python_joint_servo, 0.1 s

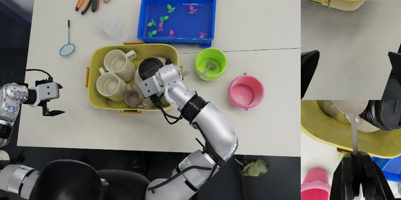R joints -93 -64 73 -5 3 27 76, 326 -143 193, 18 4 -98, 90 39 18, 9. L joints -77 93 -69 2 -33 18 -75, 267 246 194, 5 -34 -94, -98 -20 2, 83. Camera 149 -200 874, 16 18 -97, 1 -98 -18
right.servo_j([-1.620, -1.120, 1.282, -0.084, 0.048, 0.467, 1.321])
right.gripper.move(0.009)
left.servo_j([-1.348, 1.624, -1.201, 0.039, -0.580, 0.313, -1.313])
left.gripper.move(0.083)

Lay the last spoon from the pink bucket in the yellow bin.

right.servo_j([-1.624, -1.010, 1.339, -0.124, 0.016, 0.523, 1.290])
right.gripper.move(0.000)
